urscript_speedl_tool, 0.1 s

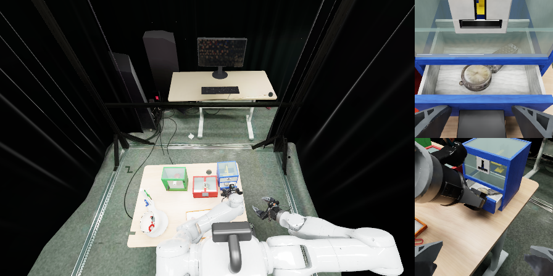R 309 1084 366, -51 56 65, 79 0 61, 78. L 147 1211 517, -6 71 70, 100 1 9, 56. Camera 1274, -1 77 64, 100 1 0

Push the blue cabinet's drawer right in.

speedl(in_tool([0.000, 0.000, 0.000, 0.00, 0.00, 0.00]), a=5) # right
rq_move(1) # right
speedl(in_tool([0.044, -0.005, 0.052, -0.01, 0.11, 0.02]), a=5) # left
rq_move(74) # left
